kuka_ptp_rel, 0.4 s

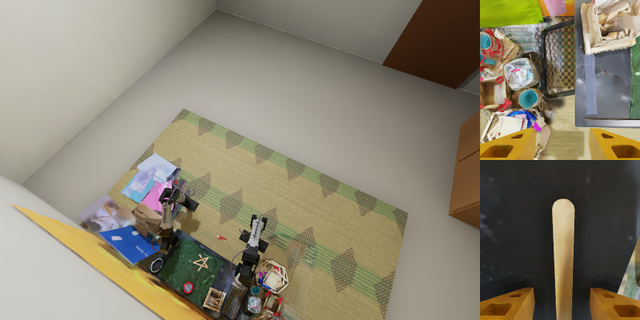R joints 21 102 62 -45 5 14, 305 -202 27, 11 -4 -99, 13 -99 5, 33. L joints 14 78 99 -83 5 11, 278 361 309, 48 3 -88, 2 -100 -2, 32. Camera 327 378 1814, -42 -24 -87, -49 87 0

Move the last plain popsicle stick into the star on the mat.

R: PTP_REL {A1 0.10, A2 -0.83, A3 0.14, A4 -0.11, A5 0.07, A6 -0.01}
R: GRIP(0.0)
L: GRIP(31.8)
